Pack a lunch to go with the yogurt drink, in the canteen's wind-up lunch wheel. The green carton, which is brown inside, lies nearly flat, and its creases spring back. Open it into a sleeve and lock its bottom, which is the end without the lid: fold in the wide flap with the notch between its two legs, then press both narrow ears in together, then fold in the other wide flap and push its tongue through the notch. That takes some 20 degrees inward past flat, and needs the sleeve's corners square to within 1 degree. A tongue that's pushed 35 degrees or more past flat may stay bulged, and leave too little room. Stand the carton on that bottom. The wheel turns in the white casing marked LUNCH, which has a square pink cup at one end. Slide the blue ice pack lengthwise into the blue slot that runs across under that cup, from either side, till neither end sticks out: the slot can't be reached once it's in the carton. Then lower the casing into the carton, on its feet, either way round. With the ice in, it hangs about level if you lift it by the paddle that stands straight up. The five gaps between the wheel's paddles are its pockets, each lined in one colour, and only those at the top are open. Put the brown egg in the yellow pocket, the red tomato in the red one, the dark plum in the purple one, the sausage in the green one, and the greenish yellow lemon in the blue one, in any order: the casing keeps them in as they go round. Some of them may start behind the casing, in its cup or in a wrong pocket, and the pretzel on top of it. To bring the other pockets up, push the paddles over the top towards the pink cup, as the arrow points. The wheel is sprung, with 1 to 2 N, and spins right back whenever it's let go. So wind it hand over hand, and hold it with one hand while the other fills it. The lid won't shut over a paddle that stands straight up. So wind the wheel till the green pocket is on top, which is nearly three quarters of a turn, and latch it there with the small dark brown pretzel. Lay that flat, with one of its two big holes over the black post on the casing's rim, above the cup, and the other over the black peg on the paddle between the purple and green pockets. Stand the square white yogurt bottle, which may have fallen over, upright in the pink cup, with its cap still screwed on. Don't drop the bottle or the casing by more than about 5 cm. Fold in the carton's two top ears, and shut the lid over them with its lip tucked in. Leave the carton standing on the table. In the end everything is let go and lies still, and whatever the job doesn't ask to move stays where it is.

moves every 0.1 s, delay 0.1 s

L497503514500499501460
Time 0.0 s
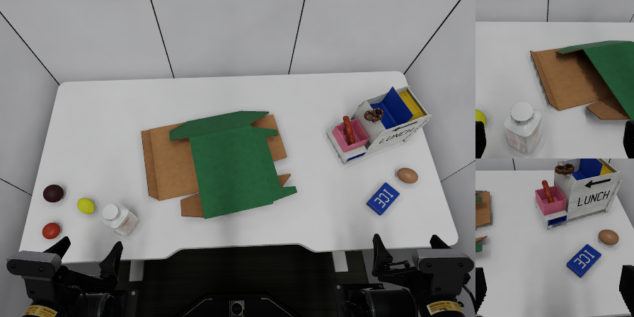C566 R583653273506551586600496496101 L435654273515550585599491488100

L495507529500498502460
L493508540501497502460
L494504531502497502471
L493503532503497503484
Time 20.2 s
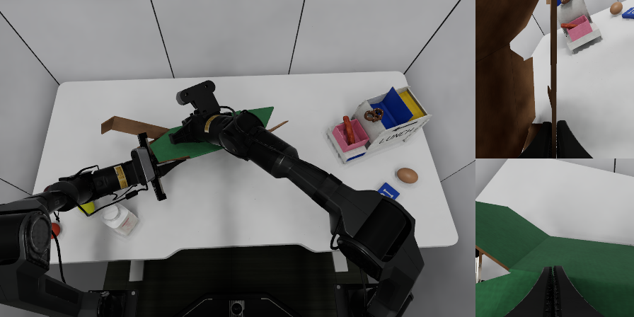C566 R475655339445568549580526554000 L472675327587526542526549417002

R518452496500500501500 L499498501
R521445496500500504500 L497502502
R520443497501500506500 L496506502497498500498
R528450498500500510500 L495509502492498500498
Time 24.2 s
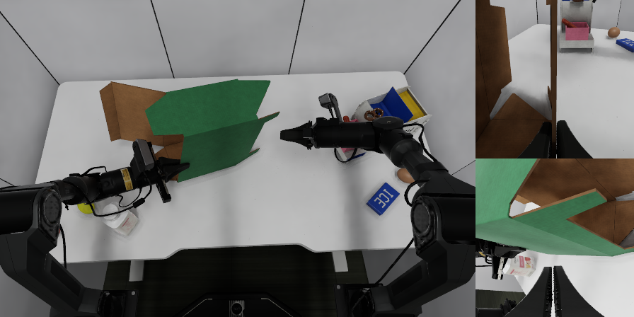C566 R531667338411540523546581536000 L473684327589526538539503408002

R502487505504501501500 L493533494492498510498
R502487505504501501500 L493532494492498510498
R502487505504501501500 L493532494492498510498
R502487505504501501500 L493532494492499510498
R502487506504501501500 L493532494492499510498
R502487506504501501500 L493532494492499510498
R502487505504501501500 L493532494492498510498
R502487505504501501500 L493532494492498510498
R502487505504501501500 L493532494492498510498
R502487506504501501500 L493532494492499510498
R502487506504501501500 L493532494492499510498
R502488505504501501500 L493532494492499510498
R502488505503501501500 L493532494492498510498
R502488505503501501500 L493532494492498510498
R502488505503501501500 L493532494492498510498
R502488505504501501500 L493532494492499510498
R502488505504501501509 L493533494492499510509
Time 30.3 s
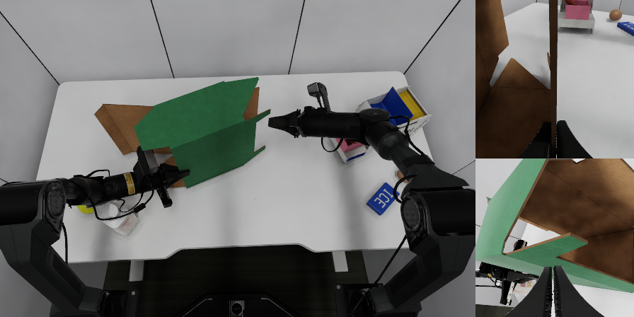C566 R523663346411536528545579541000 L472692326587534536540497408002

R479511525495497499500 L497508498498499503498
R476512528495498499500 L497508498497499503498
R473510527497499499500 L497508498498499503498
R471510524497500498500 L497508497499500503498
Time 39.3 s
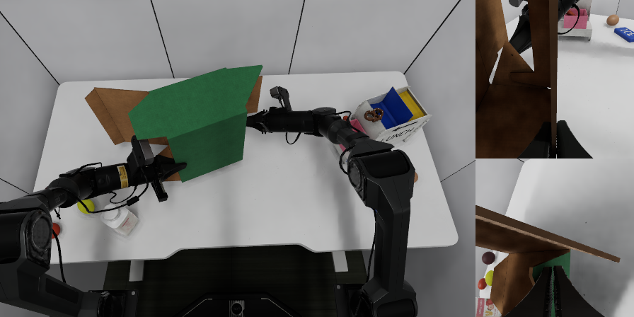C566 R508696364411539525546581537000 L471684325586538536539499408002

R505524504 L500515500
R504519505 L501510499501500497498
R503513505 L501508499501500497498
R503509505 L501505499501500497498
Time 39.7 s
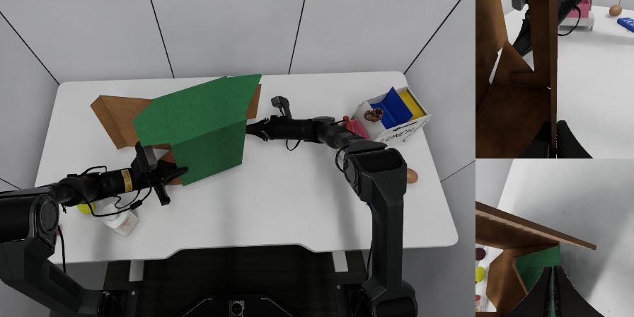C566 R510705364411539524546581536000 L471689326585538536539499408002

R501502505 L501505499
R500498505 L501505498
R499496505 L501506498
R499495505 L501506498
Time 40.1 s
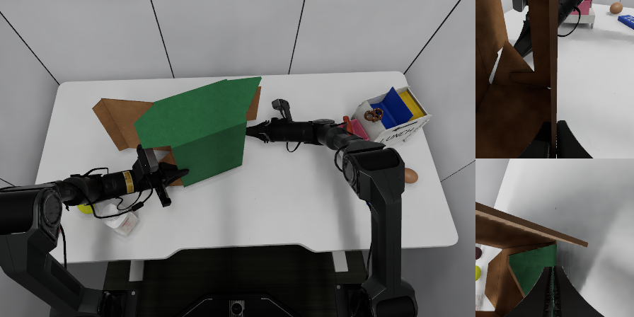C566 R510707364411539524546581537000 L472691326586537536539500408002

R500495504 L501508498
R499496504 L501507498
R499496504 L500506498
R500496504 L499505497
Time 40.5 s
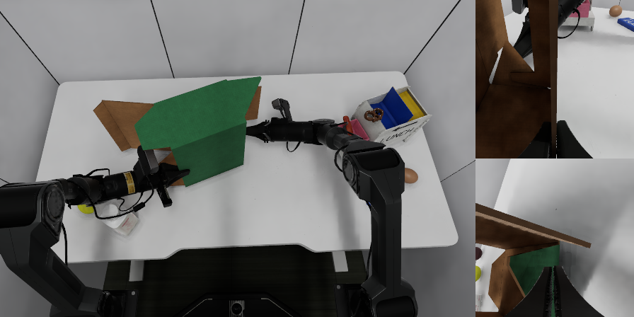C566 R510707364411539524546581537000 L472692326586535536539500408002

R499495504 L499505497
R499496504 L499505497
R499496504 L499505497
R500496504 L499504497
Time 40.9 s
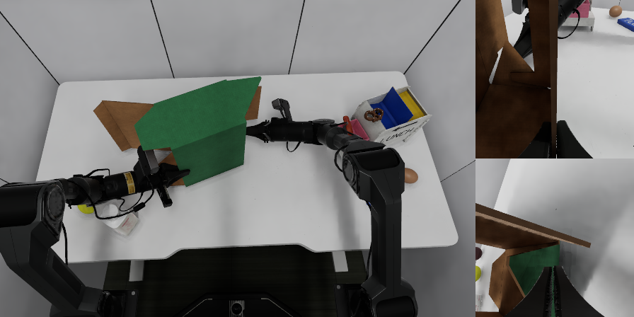C566 R510707364411539524546581537000 L472692326586535536539500408002

R499496504 L499504497
R499495504 L500504497
R499496504 L500504497
R499496504 L500504497
R499496504 L499504498
R499495504 L499504498
R499495504 L499503498
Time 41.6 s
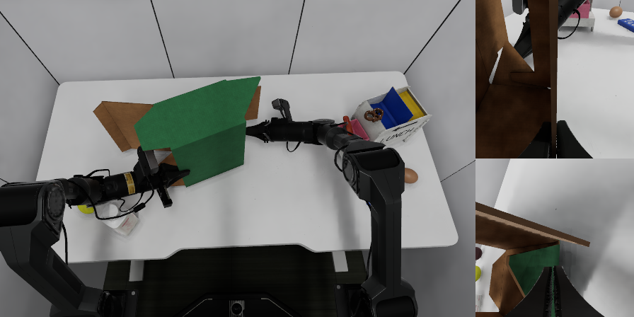C566 R510707365411539525546581537000 L472692326586534537539500408002

R499496503 L500503498
R500497502 L500503498
R500497502 L500503498
R500498502 L499503498
R500498502 L499503498
R500498502 L499503498
R500498501 L500503498
R500498501 L500503498
L500503498
L500503498
L500503498
L500503498
R486494496500498498500 L499503498
R473489492499496496500 L499503498
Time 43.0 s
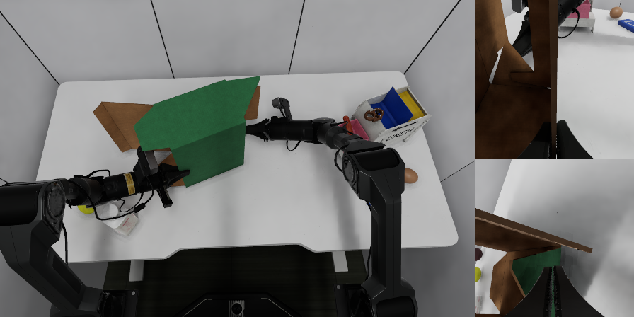C566 R510706365411538525545581537000 L472692326586534537539500408002

R474490492499497496500 L500502499
R469492487500497495500 L500503498
R464492481500496496500 L500502499
R457491475499494496500 L501502498
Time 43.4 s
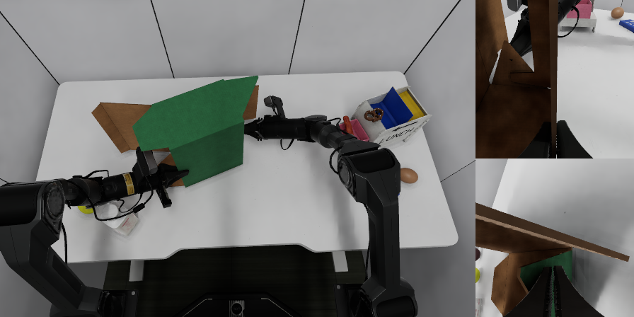C566 R503704364413543524549579537000 L471692326586534538540499408002

R466493477499495498500 L502502498
R478496483499496499500 L502502498
R488498488499497499500 L502502498
R488498488499497500500 L502502498
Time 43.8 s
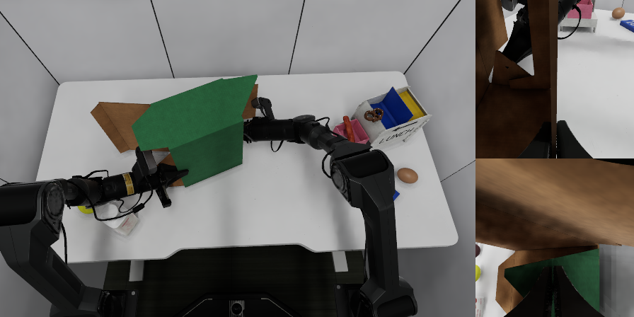C566 R498703361413544522550578538000 L471692326586534538540499409002

R503498491499497500500 L502502498
R518499494499496499500 L502502498
R531499498499497499500 L502502498
R528500498 L502502498
R531489499500499500500 L501502499
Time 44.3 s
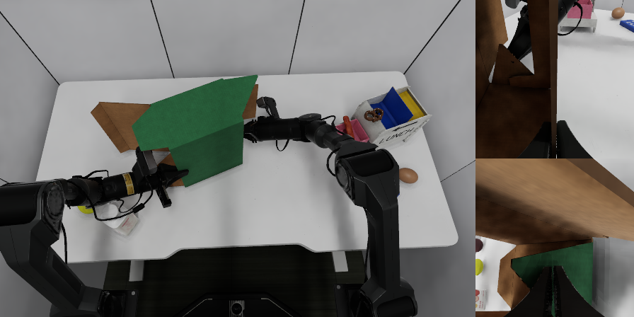C566 R505703362413544520548579538000 L471692326586534538540499408002

R534476498 L501502499
R529456493501500501500 L501502499
R524442491500502502500
R519435489500502502500 L501502499
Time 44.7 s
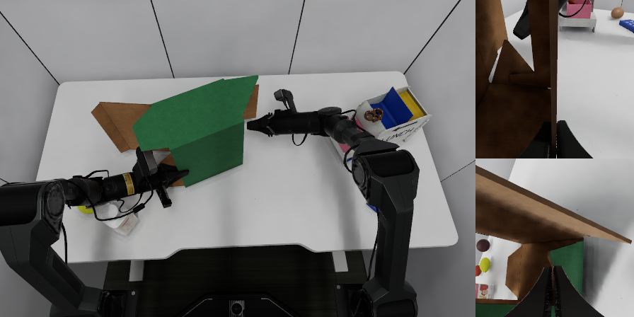C566 R514690362412541523547579539000 L471692326586534537540500408002

R516433487499502503500 L501502499
R513434489
R511435492498502501500
R505435499
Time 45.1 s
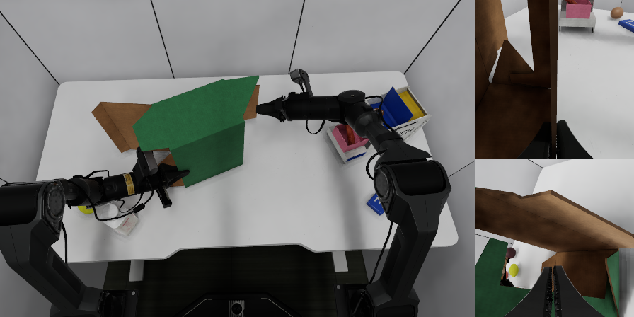C566 R518667360411538524545581538000 L471692326586534537540500408002

R500434505
R487456514
R476480520
R471498523
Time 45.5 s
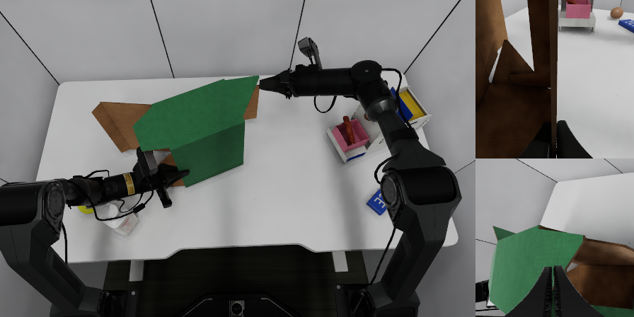C566 R516648365411536526544580540000 L472692326586534537540500408002

R478521516
R490534510
R496538505
R496537504
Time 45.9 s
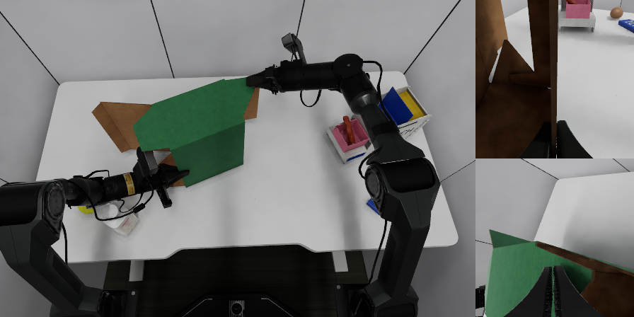C566 R510655367410538523544581539000 L472692326586534537540500408002

R492537501
R488538499
R480536495499500497500
R473533491498498495500
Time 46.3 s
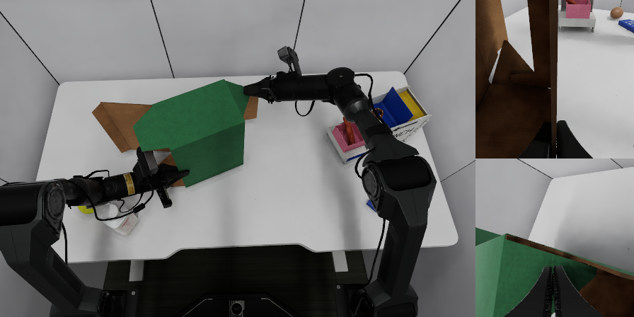C566 R508664367411537524544580539000 L472692326586534537540500408002

R466525484497497494500
R461518479497497494500
R464514478497497494500
R475512482498497495500
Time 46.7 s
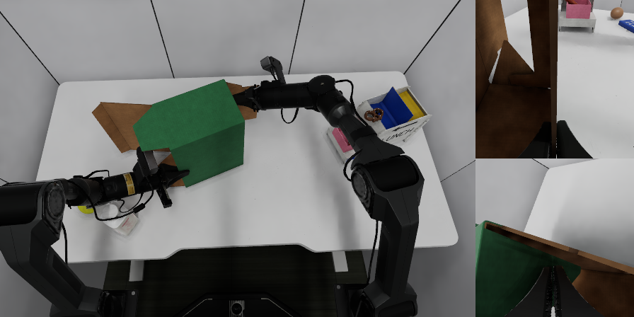C566 R499668364412542522547579539000 L472692326586534537540499408002

R483509485498497496500
R488506488499498498500
R490505490499498498500
R504508491499498498500
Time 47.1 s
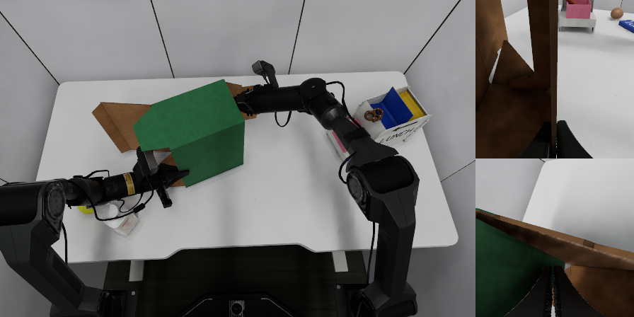C566 R497670362413544522549578539000 L472692326586534537540499408002

R519510492
R531513494
R526508496
R529508503
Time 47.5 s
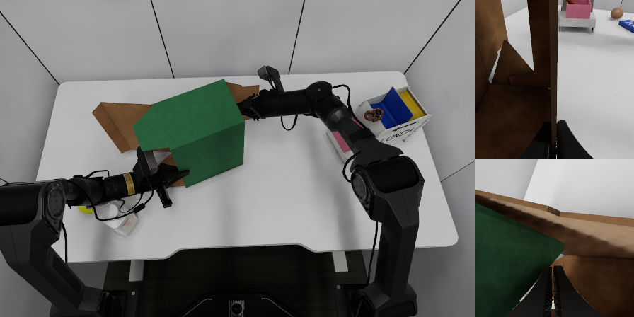C566 R504674361413545519549578539000 L472692326586534537540499408002

R532510507501501501500
R536513508
R537519514500503503500
R535524518499504504500
